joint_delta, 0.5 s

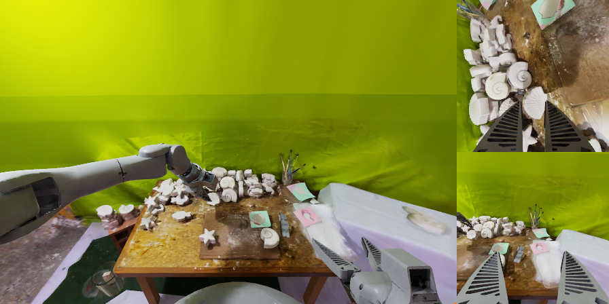R joints -128 3 9 -164 5 -17 6, 330 -264 209, 93 0 -38, 1 -100 3, 119. L joints -15 47 81 -91 7 19 -48, 655 108 77, 40 -29 -87, -83 29 -48, 43. Base. Camera 34 23 661, 86 0 -51, 0 -100 -1

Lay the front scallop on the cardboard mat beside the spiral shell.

L500500499500500500499494 B500500500
